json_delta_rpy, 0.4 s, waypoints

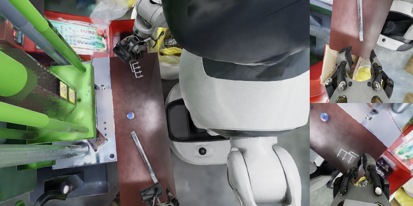R 291 -211 75, 45 40 -80, 65 -76 -2, 4. L 215 337 107, 15 -44 -88, -95 -31 0, 49. Camera 217 159 937, -2 -20 -98, -100 10 0

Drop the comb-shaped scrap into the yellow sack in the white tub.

{"right": {"position": {"x": -73.8, "y": -152.9, "z": -18.2}, "rotation": {"roll": -6.5, "pitch": 5.8, "yaw": 6.4}, "grip": 0.00}, "left": {"position": {"x": -0.1, "y": 0.0, "z": 0.0}, "grip": 0.42}}
